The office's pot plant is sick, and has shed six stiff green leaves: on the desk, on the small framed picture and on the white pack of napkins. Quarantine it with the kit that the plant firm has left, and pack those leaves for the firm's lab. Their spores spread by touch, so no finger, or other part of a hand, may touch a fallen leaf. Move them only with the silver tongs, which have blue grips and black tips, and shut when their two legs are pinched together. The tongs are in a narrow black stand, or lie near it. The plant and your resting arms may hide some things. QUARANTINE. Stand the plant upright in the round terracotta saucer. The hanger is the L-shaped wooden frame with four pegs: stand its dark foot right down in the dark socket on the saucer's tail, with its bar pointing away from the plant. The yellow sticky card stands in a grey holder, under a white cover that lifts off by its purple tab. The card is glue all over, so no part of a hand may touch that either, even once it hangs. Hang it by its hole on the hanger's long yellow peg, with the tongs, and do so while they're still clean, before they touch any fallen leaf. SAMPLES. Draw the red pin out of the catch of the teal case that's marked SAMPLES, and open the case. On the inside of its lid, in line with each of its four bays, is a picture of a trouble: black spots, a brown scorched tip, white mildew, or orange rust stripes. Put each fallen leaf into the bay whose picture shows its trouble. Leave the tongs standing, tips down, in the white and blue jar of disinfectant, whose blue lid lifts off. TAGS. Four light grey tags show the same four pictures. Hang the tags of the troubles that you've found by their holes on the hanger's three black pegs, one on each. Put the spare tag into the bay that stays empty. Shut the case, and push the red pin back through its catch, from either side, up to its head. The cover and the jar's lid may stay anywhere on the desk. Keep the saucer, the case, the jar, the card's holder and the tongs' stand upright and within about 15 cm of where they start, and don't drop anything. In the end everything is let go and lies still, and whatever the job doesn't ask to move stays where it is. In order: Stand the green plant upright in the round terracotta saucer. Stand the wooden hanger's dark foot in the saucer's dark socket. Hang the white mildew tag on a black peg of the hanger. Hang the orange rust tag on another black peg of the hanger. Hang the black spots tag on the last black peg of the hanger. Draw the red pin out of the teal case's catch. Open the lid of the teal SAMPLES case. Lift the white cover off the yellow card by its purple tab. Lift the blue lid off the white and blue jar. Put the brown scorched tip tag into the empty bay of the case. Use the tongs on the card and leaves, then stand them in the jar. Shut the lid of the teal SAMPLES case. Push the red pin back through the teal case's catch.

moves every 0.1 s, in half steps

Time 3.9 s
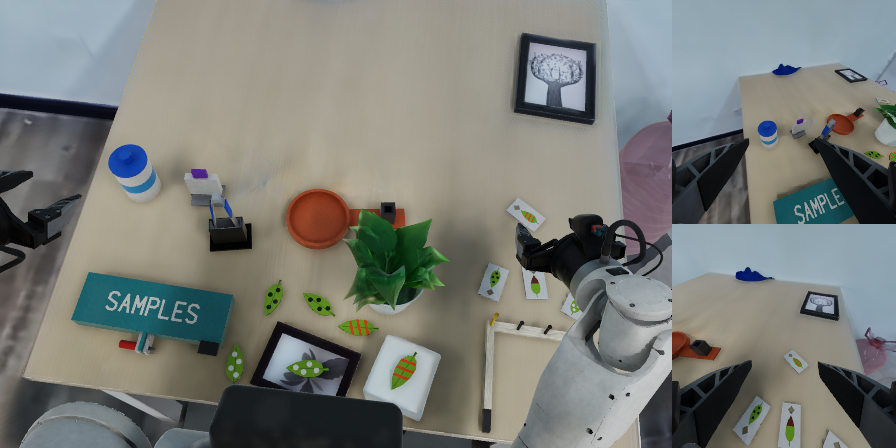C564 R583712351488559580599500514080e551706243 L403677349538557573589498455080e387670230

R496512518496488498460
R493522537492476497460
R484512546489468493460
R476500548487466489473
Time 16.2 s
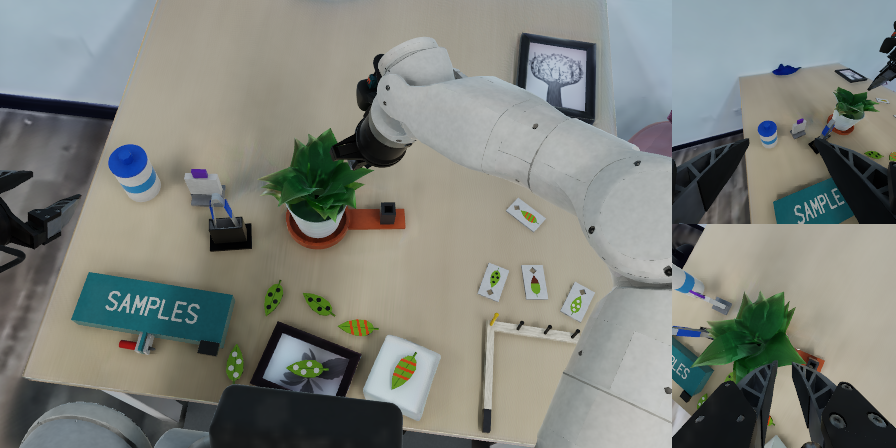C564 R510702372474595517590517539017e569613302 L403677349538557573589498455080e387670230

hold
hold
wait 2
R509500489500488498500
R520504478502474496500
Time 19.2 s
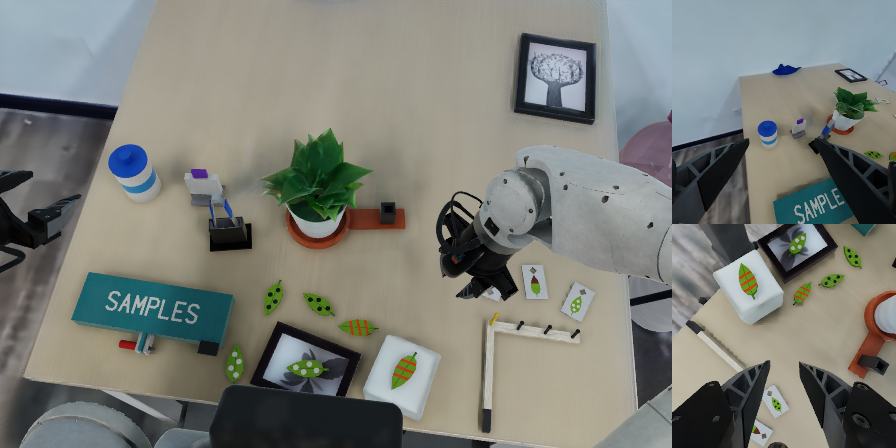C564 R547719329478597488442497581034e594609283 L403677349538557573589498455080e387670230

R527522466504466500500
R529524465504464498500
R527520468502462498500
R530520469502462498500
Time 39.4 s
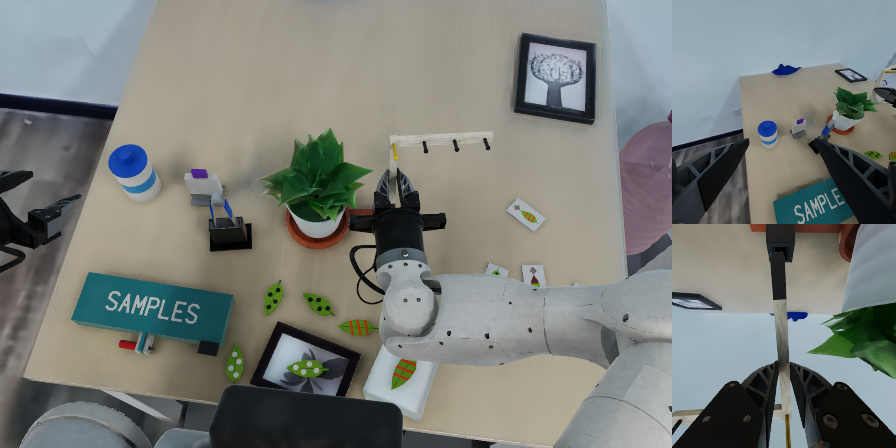C564 R523703373498515599400499498012e589653292 L403677349538557573589498455080e387670230

R507470483492500499490
R505484488
R504490500
hold
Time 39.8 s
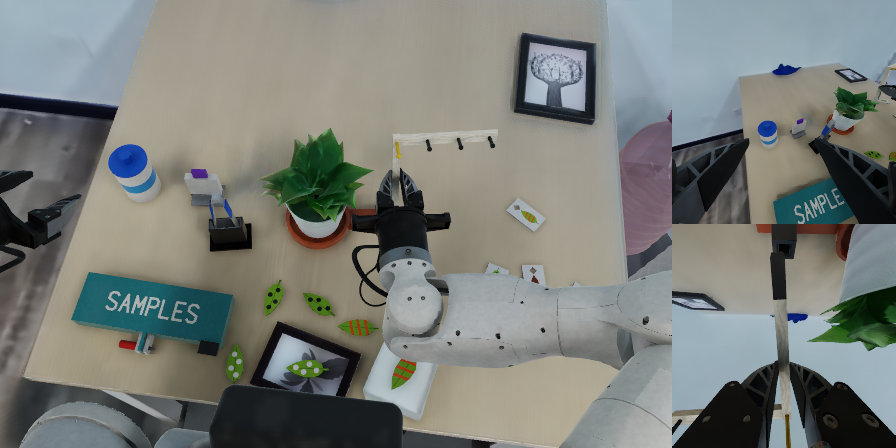C564 R524700371498518598400499498012e591650290 L403677349538557573589498455080e387670230

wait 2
R500504502
R498512504500502498490
R498518502
R496518498
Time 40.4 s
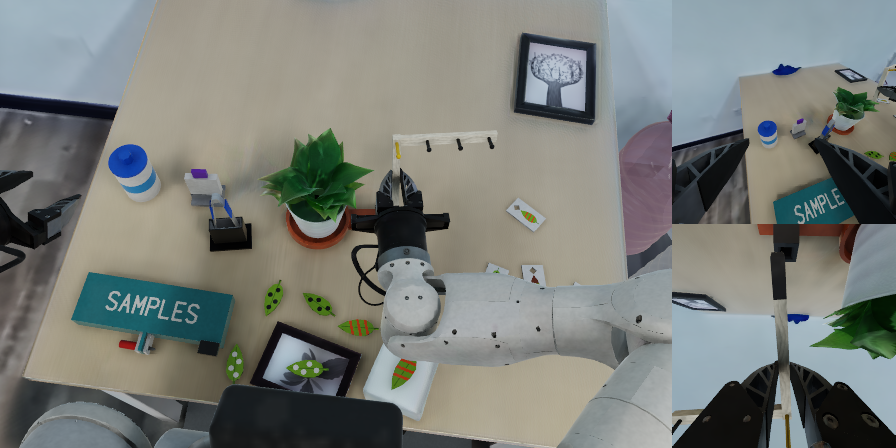C564 R524702372499518598400500499012e590651291 L403677349538557573589498455080e387670230

R498518498
R498520498
R496524498e498522494
R496526498e497526492
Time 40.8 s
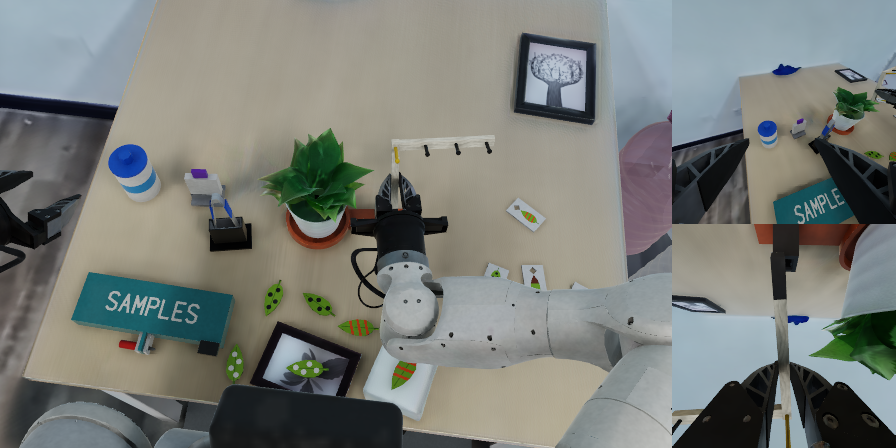C564 R524706372499517598400500499012e589654291 L403677349538557573589498455080e387670230

R500528496
R500524498
R496518498
R496510498
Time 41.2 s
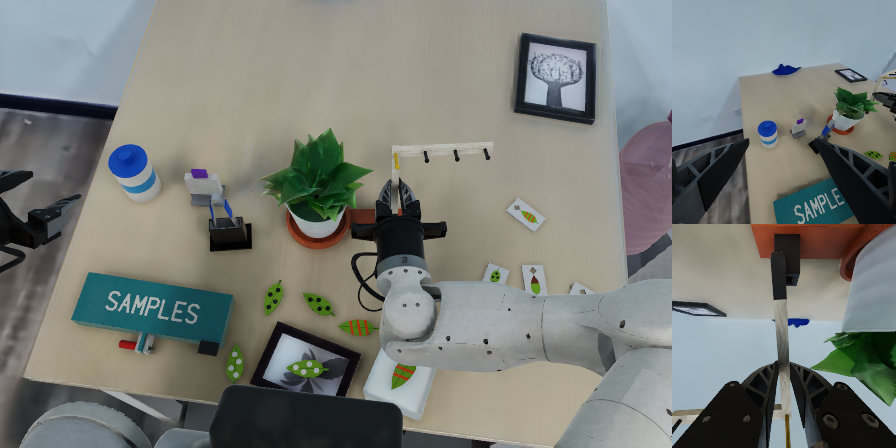C564 R524709372499518598400500499012e588657290 L403677349538557573589498455080e387670230

R496510498
R496512498
R496514498
R498514498
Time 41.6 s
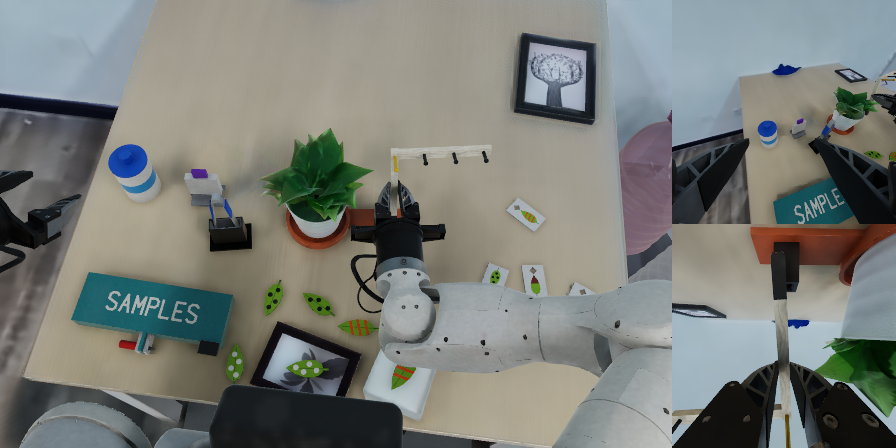C564 R524711372499518598400500499012e588658290 L403677349538557573589498455080e387670230

R498510498e501514492
R496506498e503512492
R500504498
hold
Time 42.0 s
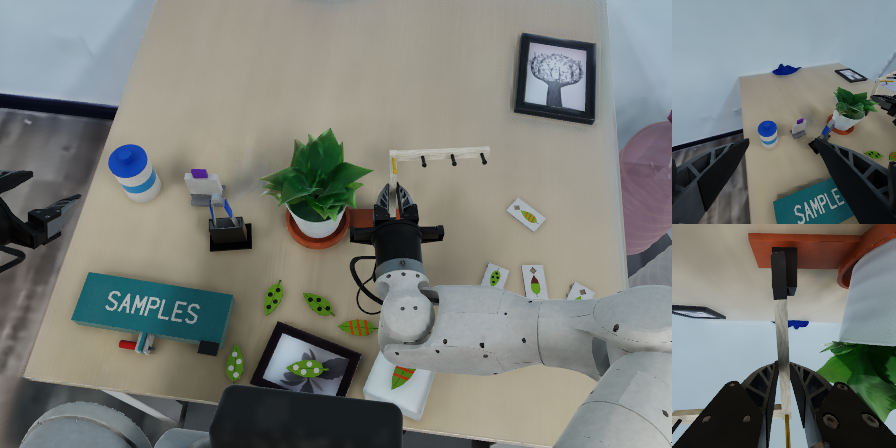C564 R523712371499518598400500499012e588659289 L403677349538557573589498455080e387670230

hold
hold
hold
R500500500500498500520
R500500500500498500520
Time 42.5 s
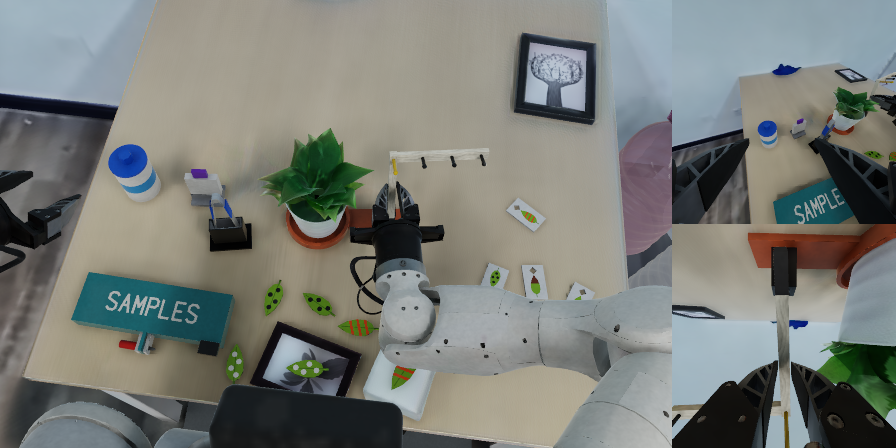C564 R523712371498518598400500498015e588659289 L403677349538557573589498455080e387670230

R502500500500500500515
hold
hold
hold
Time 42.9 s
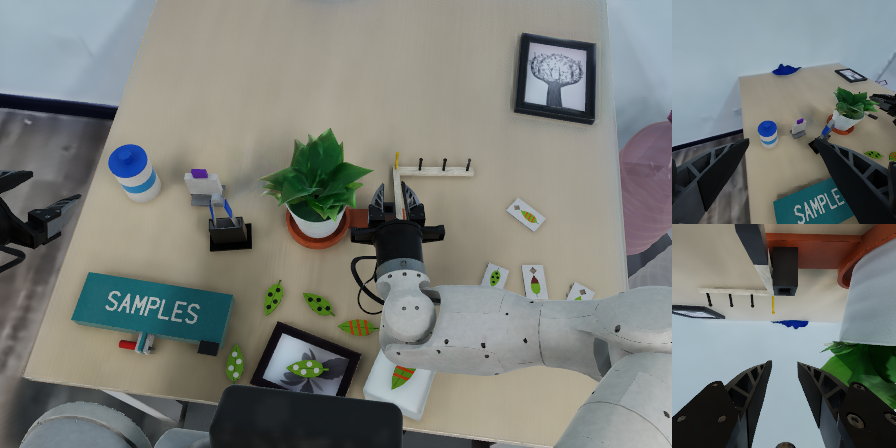C564 R524712371498518598400500498030e588659289 L403677349538557573589498455080e387670230

hold
R501498484
R499494466
R502496458
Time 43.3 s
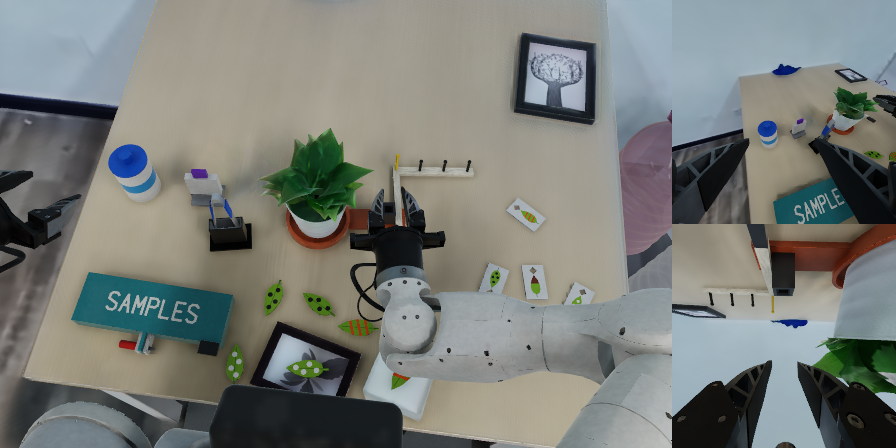C564 R523711367498517598400500498030e589659288 L403677349538557573589498455080e387670230

R502496458
R504500474
R502500476e512518477
R504498474e514520473
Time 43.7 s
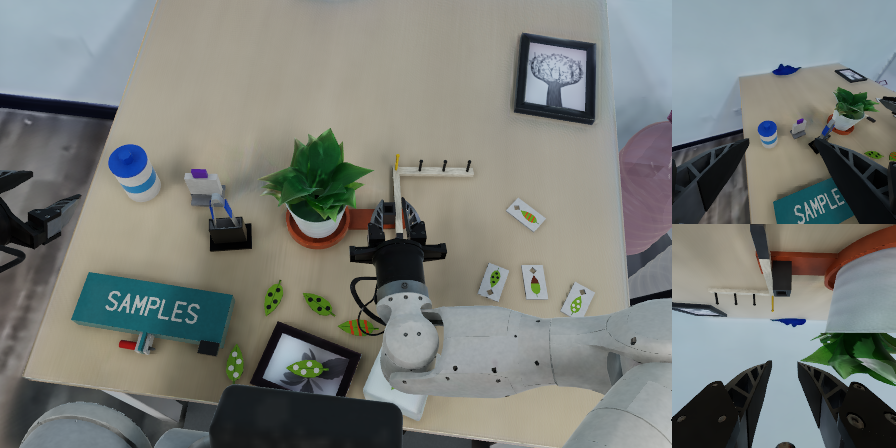C564 R523709362498517599400500497030e591660286 L403677349538557573589498455080e387670230

R505504469
R504504482
R503500488
R503500486e508516481
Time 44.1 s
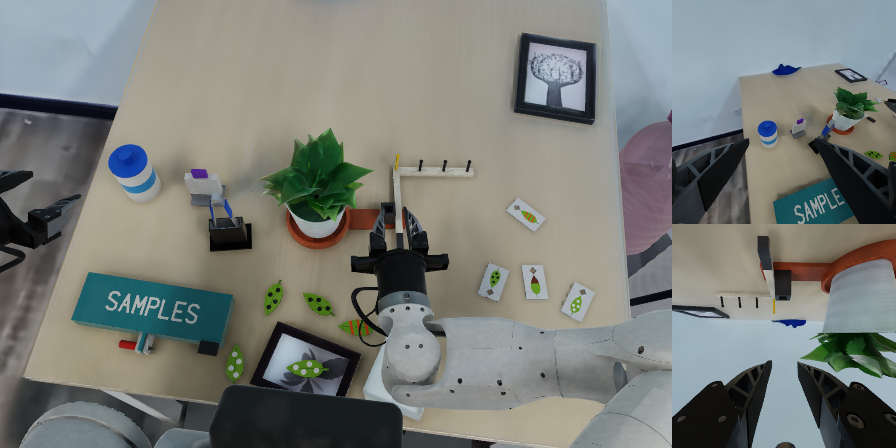C564 R523709358498517598400500498030e593662283 L403677349538557573589498455080e387670230

R503502486e508518477
R505508484
R503504486
R501500488
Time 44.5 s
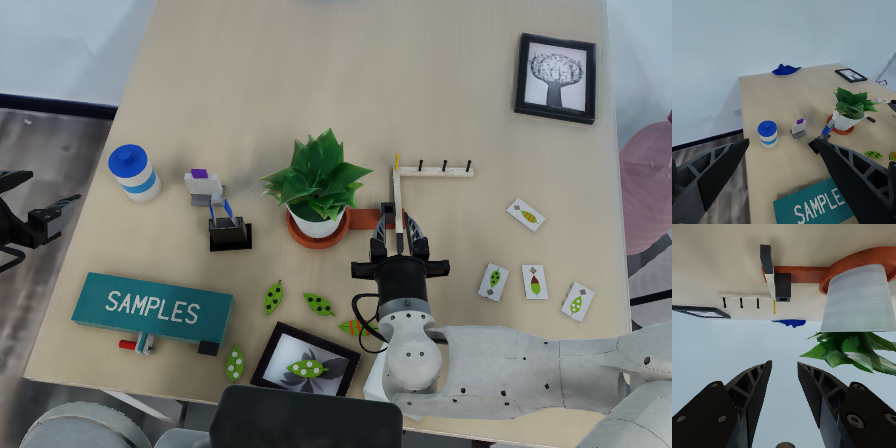C564 R524709355498517598400500498030e594664280 L403677349538557573589498455080e387670230

R501500490e506516481
R501502494e505514484
R504508496
R502504498
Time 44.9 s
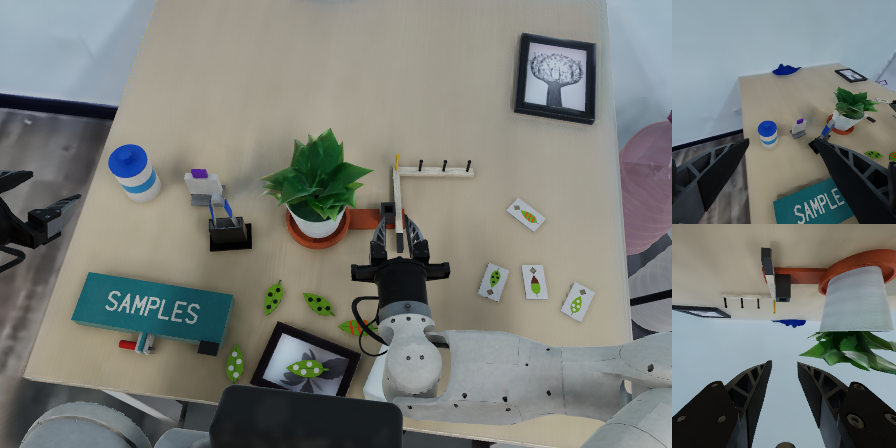C564 R524709354498518598400500498030e595665278 L403677349538557573589498455080e387670230

hold
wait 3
R507508511486500501500
R514514523472500502500
R521504534468500503500
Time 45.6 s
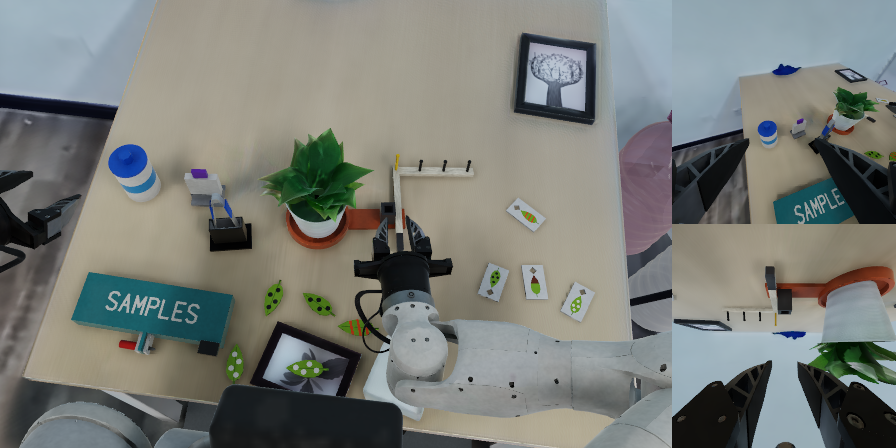C564 R525713356497533594400498498030e597662278 L403677349538557573589498455080e387670230

R521504538464500501500
R522502542466500501500
R518502545466500503500e506474505
R520506546466502501500
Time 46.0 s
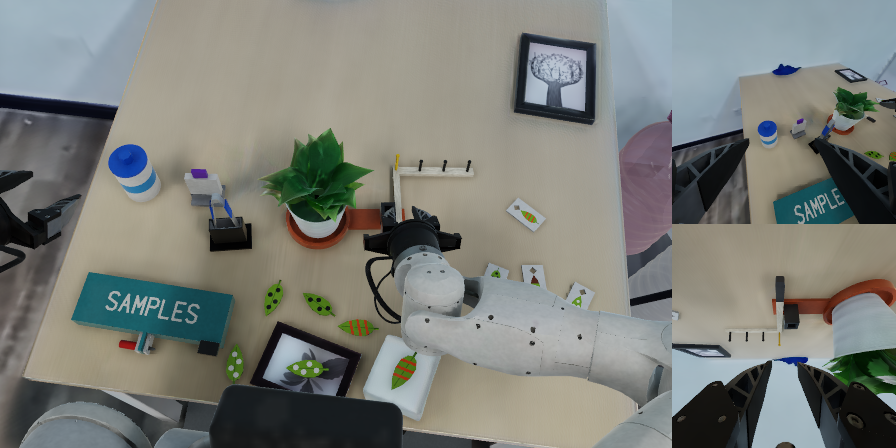C564 R529716363496559581400497498030e599655279 L403677349538557573589498455080e387670230

R518508549466502501500
R510510549464500501500
R508508553466500501500
R505512554466500501500
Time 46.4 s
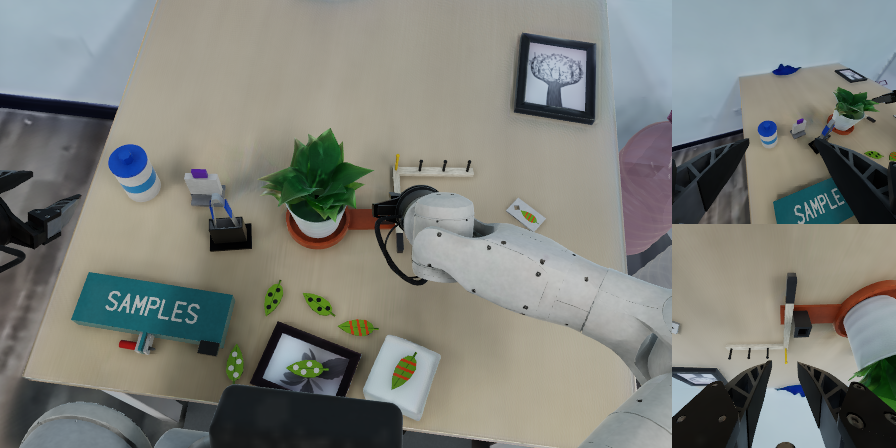C564 R532721372496579561400496499030e595651286 L403677349538557573589498455080e387670230

R503516554464500499500
R497518556464500499500
R489520555466500499500
R487510537482498500500
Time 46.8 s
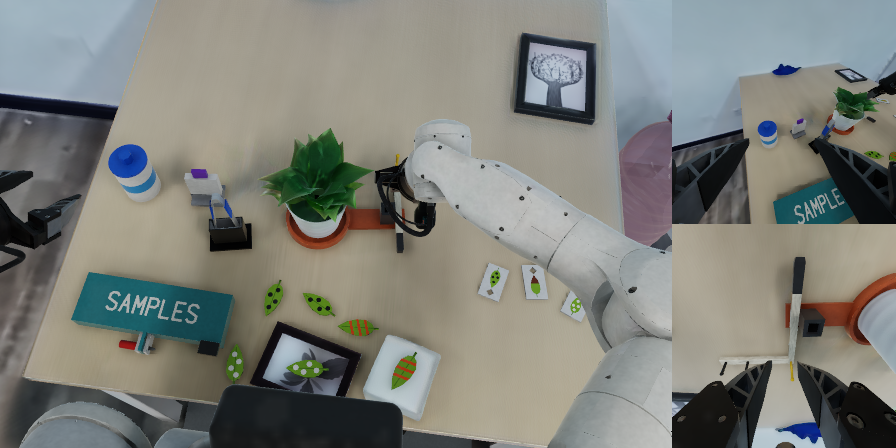C564 R533726381497592538400497500030e584650296 L403677349538557573589498455080e387670230

R482512528486498499500
R486522523480500498500
R484520525482500498500
R480516520486498499500
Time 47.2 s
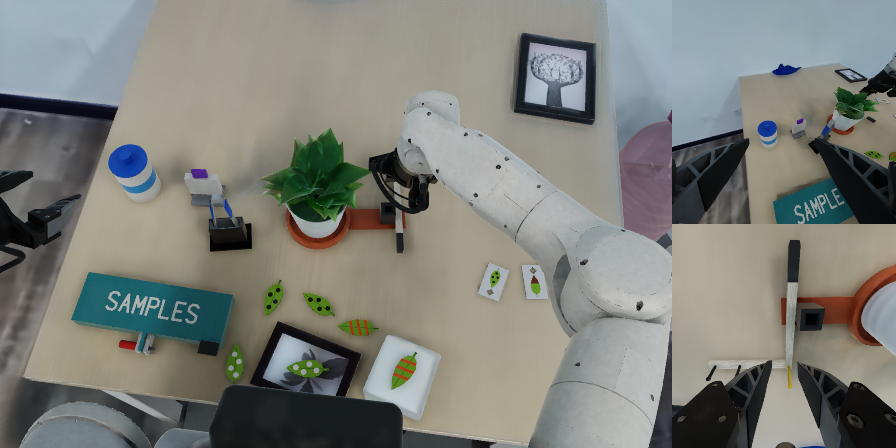C564 R531731385498597526400498501030e574650302 L403677349538557573589498455080e387670230

R485514513490500499500
R489514509
R493512507
R496514502496498500500
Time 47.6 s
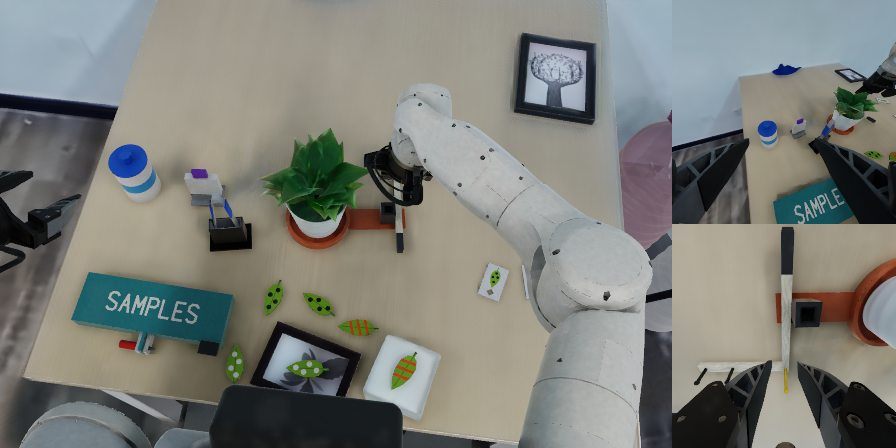C564 R530733387498597522400498501030e568651304 L403677349538557573589498455080e387670230

R496512502
R494512504e481488510
R494512504498500498500e479486510
R499498508
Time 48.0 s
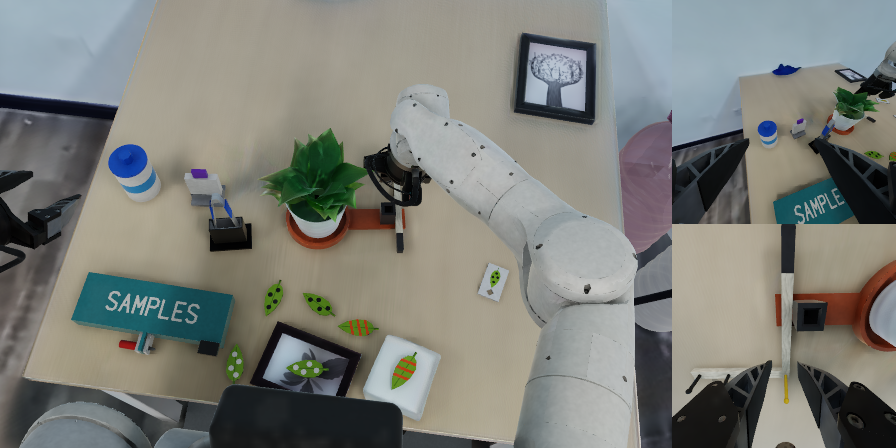C564 R530736387499598520400498501030e566650306 L403677349538557573589498455080e387670230

R495496506
hold
hold
hold
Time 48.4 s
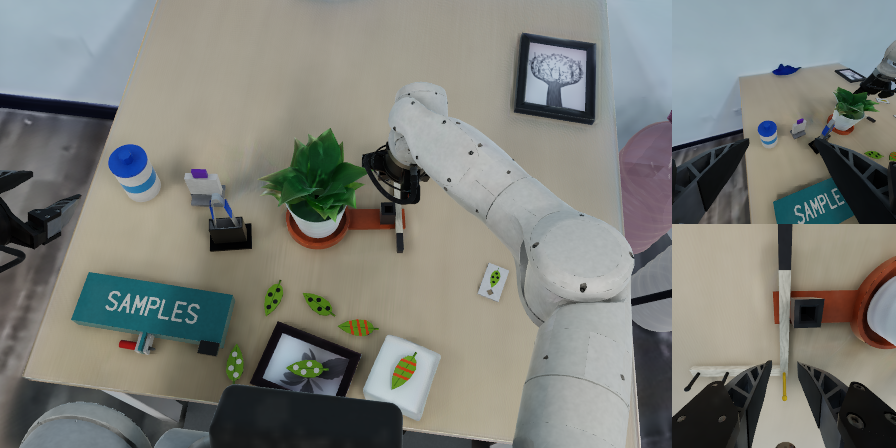C564 R529736387499598520400498501030e564650306 L403677349538557573589498455080e387670230

hold
R500510502
R498522504498498500500
R498528502
R496526502
